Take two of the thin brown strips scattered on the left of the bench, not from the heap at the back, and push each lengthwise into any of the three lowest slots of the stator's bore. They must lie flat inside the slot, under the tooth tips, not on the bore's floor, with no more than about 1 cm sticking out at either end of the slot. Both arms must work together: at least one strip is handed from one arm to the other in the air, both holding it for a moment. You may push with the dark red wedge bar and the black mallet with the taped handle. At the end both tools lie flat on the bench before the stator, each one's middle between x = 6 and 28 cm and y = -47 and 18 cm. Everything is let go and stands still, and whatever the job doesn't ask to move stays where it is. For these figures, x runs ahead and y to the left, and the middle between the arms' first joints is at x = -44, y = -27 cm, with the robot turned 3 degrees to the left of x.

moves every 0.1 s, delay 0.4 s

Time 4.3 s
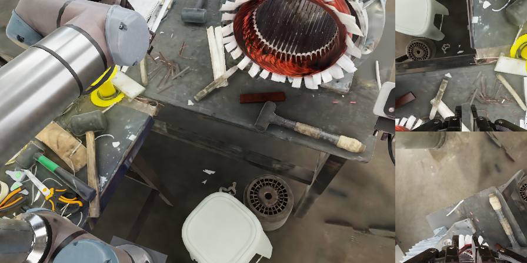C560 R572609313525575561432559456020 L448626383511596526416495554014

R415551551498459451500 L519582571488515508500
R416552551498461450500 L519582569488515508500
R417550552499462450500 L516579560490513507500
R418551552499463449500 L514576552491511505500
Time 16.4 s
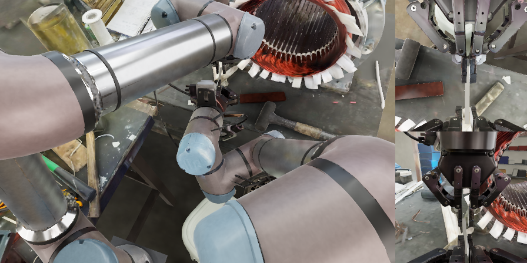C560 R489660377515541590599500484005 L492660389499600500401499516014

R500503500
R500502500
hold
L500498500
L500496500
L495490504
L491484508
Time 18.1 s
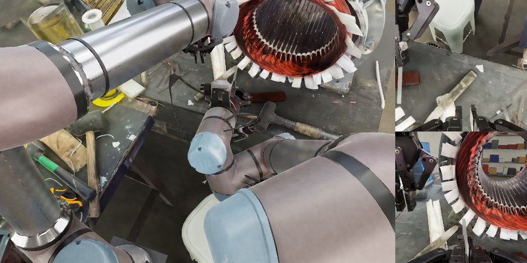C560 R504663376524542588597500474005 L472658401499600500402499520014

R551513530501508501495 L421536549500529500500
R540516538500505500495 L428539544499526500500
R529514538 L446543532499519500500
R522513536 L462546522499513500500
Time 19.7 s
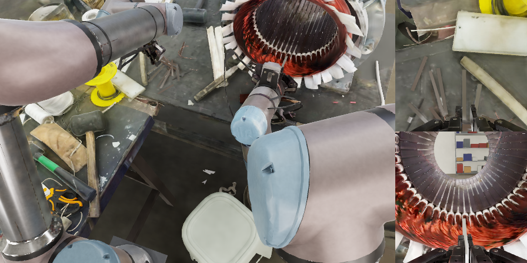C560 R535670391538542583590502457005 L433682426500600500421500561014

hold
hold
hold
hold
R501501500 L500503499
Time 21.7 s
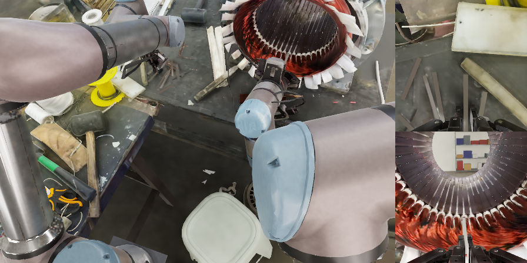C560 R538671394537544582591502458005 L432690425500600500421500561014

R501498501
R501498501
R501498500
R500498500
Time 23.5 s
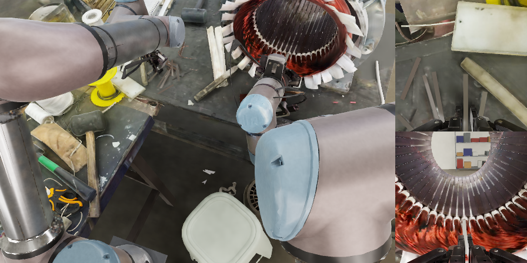C560 R538670395537545581590502457005 L432690425500600500421500561014

R508504516
R506504513499500500514
R505504509499500500509
R502504502500500500509
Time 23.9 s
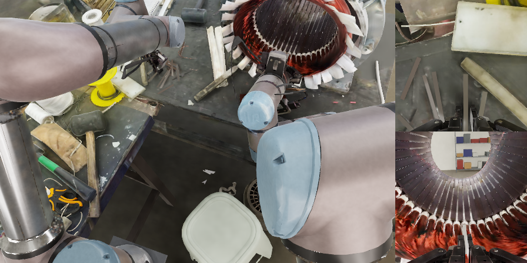C560 R540669398537545581590503458005 L432690425500600500421500561014

R499505495500500500509
R493508487
R490510481
R490510480
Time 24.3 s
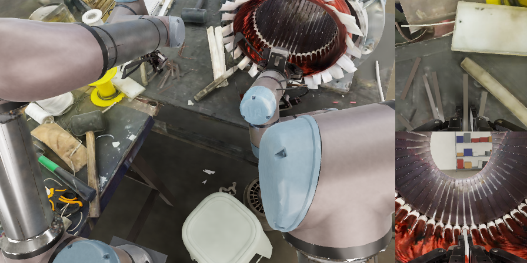C560 R541669401537545581590503457015 L432690425500600500421500561014

R491508482
R494505487500500499486
R496504491500500499486
R498503496500500499486
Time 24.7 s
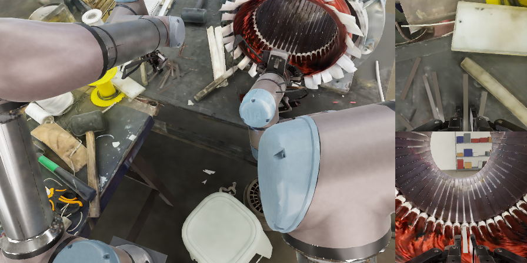C560 R540671399537545581591503458014 L432690425500600500421500561014

R499502499
R501501503
R503501506
R506499512
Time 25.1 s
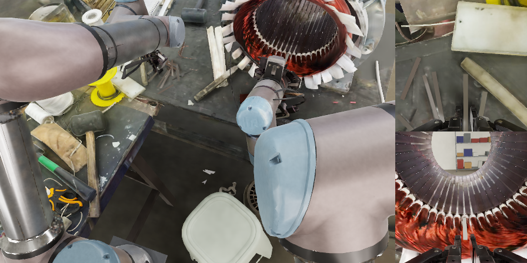C560 R538672395537545581591502458001 L432690425500600500421500561014

R508499516
R509499519
R510500520
R510500520
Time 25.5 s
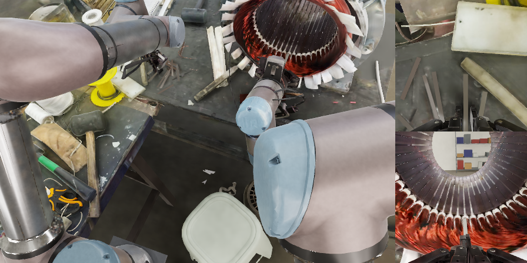C560 R538671396537544582591502458000 L432690425500600500421500561014

R510501519
R509502518
R509503517
R508503516
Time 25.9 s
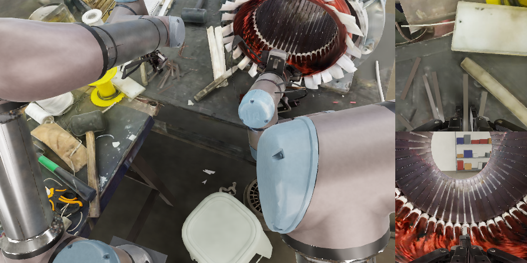C560 R540670400537544582591502458000 L432690425500600500421500561014

R507504514
R506504512
R505504511
R505504509
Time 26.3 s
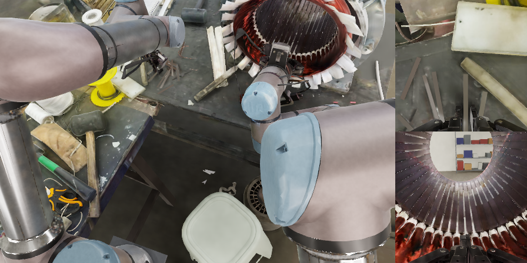C560 R542669404537544582591502458000 L432690425500600500421500561014

R504504508
R503504505
R502505503
R501505502
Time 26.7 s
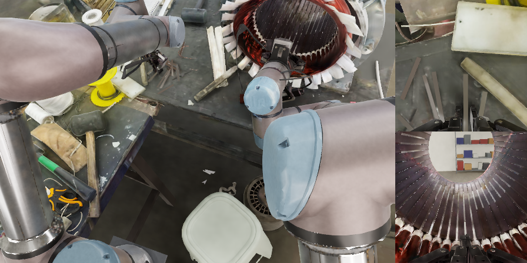C560 R544669407537544582591502458000 L432690425500600500421500561014

R501505501
R501505501
R501505500
R500505500
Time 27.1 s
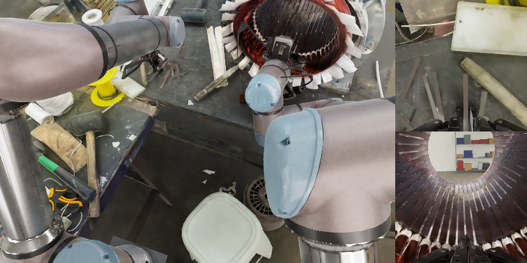C560 R544668409537544582591502458000 L432690425500600500421500561014

R500505500
R500504500
R500503500
R500503500
R500503500
R500503500
R500503500
R500503500
R500502499
R500502499
R500502499
R500502499
R500498499
R500493498
R496492491
R493492484
R487491472
R482490462
R484495465
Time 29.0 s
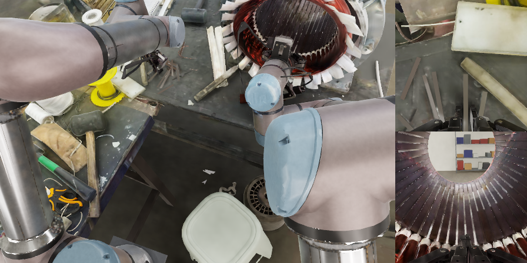C560 R544669409537545581591502458000 L432690425500600500421500561014

R487500471
R491506481
R495510490
R499509498
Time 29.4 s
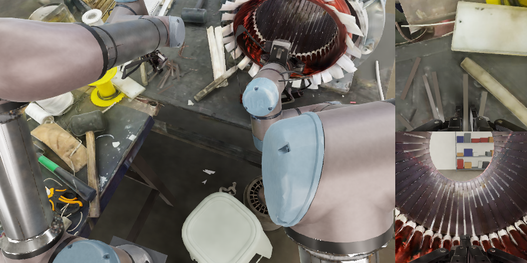C560 R541668402537545581591501458000 L432690425500600500421500561014

R502510504
R505506510
R507500516
R508497518
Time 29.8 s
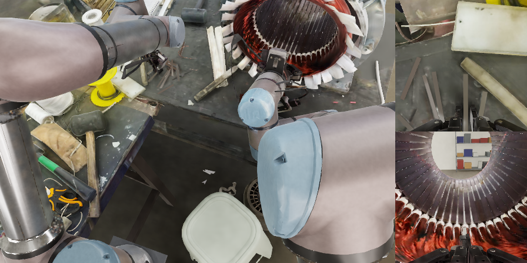C560 R539669398537545581591502458000 L432690425500600500421500561014

R509496519
R508496518
R508497517
R507497515
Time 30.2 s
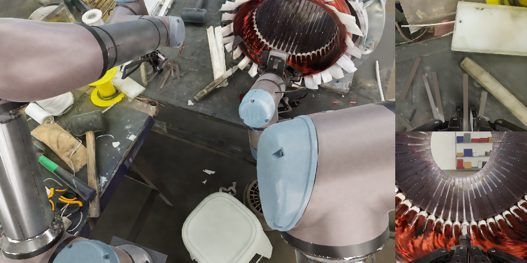C560 R541671401537545581591502458000 L432690425500600500421500561014

R507497514
R506497512
R505498511
R504499509
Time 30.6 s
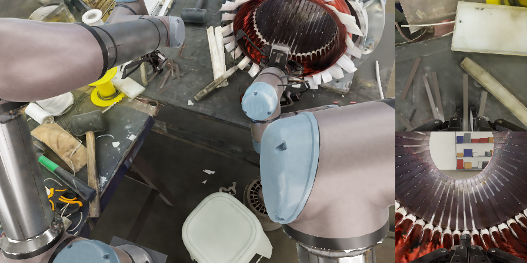C560 R542671405537545581591502458000 L432690425500600500421500561014

R503499507
R502500504
R502501502
R501501501
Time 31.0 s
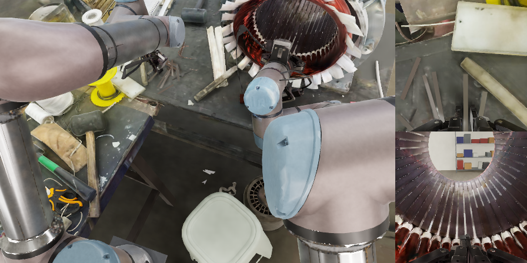C560 R544670407537545581591502458000 L432690425500600500421500561014

hold
hold
hold
hold
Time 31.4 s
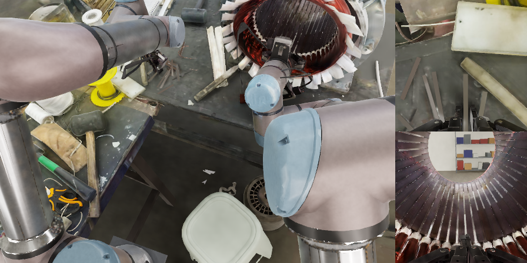C560 R544669409537544582591502458000 L432690425500600500421500561014

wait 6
R500497499 L501500499
R500493499 L501499499
R499491495
R497489492
R492483481501500500520 L501499499500500500492
R487479471501500500520 L501499499500500500492
R479476457501500501520 L501499499500500500492
R473474447501500501520
R464478440501500501506 L500497499
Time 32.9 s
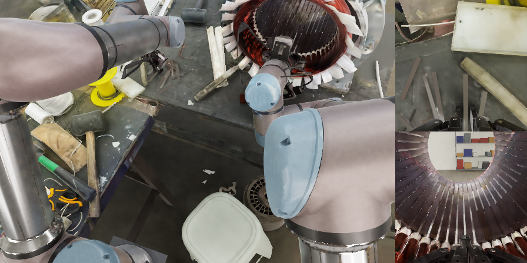C560 R544668408537545581591501458000 L432690425500600500421500561014

R456483435 L501494499
R448489433 L501484499500499500494
R443494433 L501473499500499500494
R436496439501497499500 L510458495500499500494
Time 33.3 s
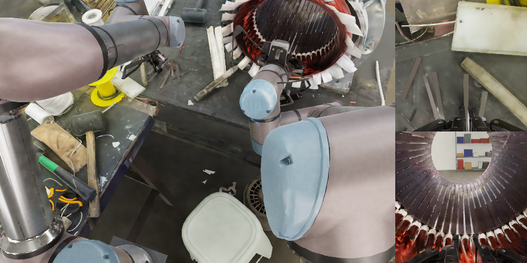C560 R540664399537545581591502458020 L432690425500600500421500561006

R432497446502494499500 L518446491
R425495459502489498500 L535441481500498500495
R421494470503484498500 L549439472500497500495
R419492479503481498500 L564447463500492500495
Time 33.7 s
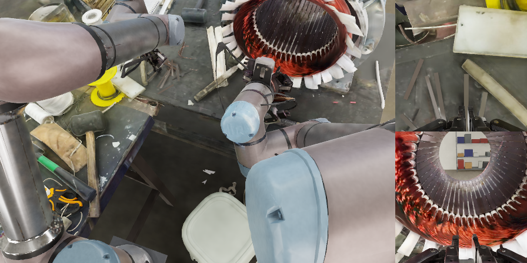C560 R528662384537545581591502458020 L432688424499600499421500561005

R419491485503479498500 L574456456500487500495
R430493490503482498500 L581467450500482500495
R442494493503485499500 L586474447501478500495
R461495495502490499500 L589479445501475500495
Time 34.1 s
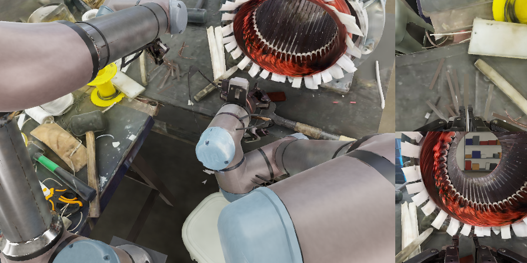C560 R510662373531544584594501465020 L439675420499600499420500560005

R476496497501494500500 L590482444501474500495
R487497498501496500500 L588483446500474500495
R493498499 L586484447500474499495
R496498499 L572487455500478499495
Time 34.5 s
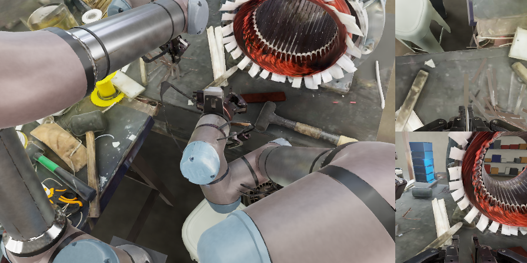C560 R492660370517542589598500481020 L461666408499600500411499546005

R498498500 L559489463500482499495
R499498500 L540492475500488500495
R499498500 L525494484500493500495
L514496491500496500495
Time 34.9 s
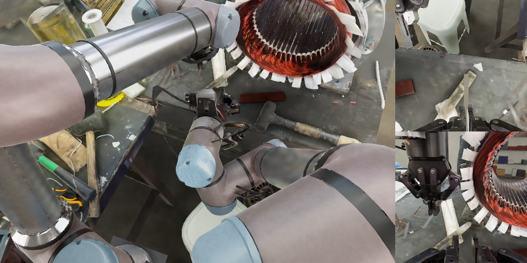C560 R489660370515541590599500484020 L482662395499600500403499526005

L507497495
L503497498
L502498499
L501498499
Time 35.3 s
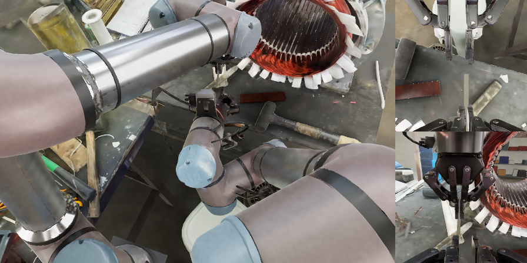C560 R489660370514541590599500485020 L491661389499600500401499516005

L501498499
L501498499
L501498499
L500498499
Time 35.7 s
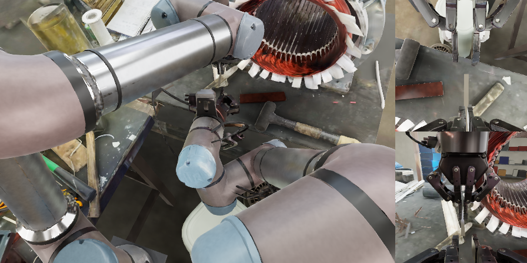C560 R489659370514541590599500485020 L491660389500600500401500515005

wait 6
R501502504
R501503508
R501505516501500500500
R503509523
R503509526502499499500
R503508526
R503506523
R503505519
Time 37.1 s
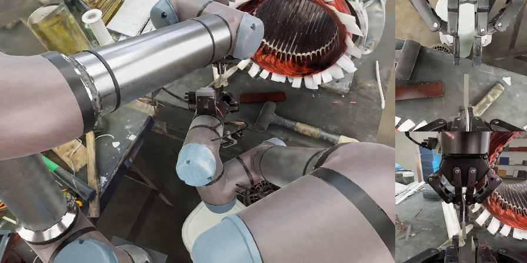C560 R489659372514540590599500485020 L491660389500600500401500515005

R502504513500500500480
R502503508500500500480
R501503505500500500480
R501504503
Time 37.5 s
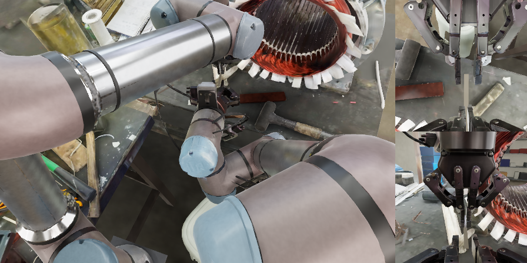C560 R489661378513539591599500485020 L491660389500600500401500515005

R501504502499500500494
R500504501499500500495
R500504501499500500495
R500504501499500500495
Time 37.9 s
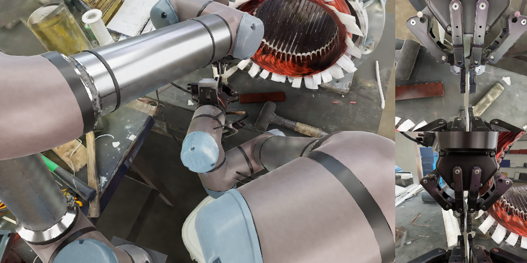C560 R490661380513538591599500485006 L491660389499600500401499515005

R501504501
R501504500
R501503500
R501503500
R501503500
R501503500
R501503500
R500503500
R500503500
R501503500
R501503500
R501503500 L501500499500500500514
R501503500 L501500499500500500509
R501503500 L501500499500500500509
R501503500 L501500499500500500509
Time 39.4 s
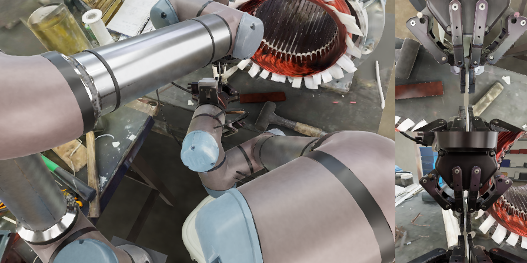C560 R490661380513539591599500485005 L491660389499600500401499515005

R501503500
R501503500
R500503500
R500502500
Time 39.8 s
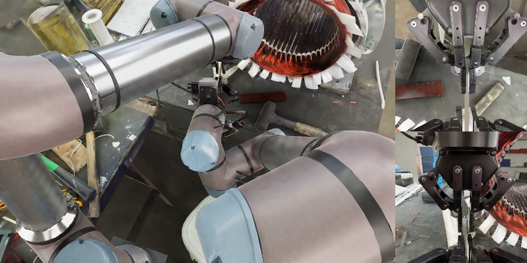C560 R490661381513539591599500485005 L491660389500600500401500515015

R500502500
R500502500
R500502500
R500502500
hold
L500498501
L500495501
L496485502500500500540
R501500500 L491475504500500500540
R512500498500503499495 L477464504500500500540
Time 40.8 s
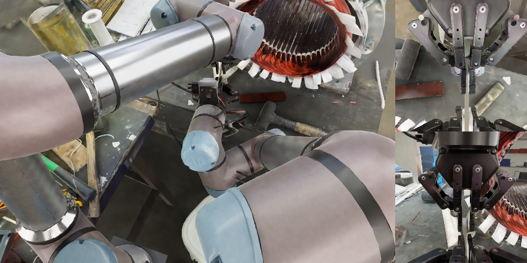C560 R490661381513539591599500485005 L491660389499600500401499515014

R522500496499505498495 L464456504500500500540
R543501492499509497495 L453452503500500500540
R560501488498513496495 L445450503500500500540
R575500485497515495495 L450457502500500500534
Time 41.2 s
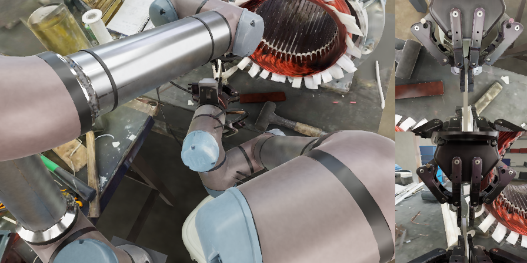C560 R490662381513539591599500485005 L490656389499600500401499515027

R584500483497517495495 L457464501500500500534
R588501484497518494495 L470475501500500500524
R589501486497518494495 L482484501500500500510
R580505498497515495495 L490491501
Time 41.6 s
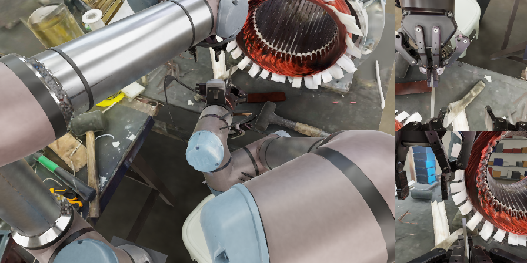C560 R498663379520540589598498479005 L481647390499600500401499515058

R570508509498512496495 L495495501
R555511523499508497495 L497498500
R544514534499505498495 L498499500
R533514536500503499495
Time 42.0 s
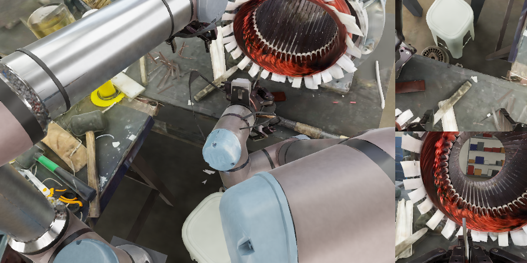C560 R519664376535541584594492465005 L473640390499600500401499515088

R525512535
R517509528
R512507521
R507504513
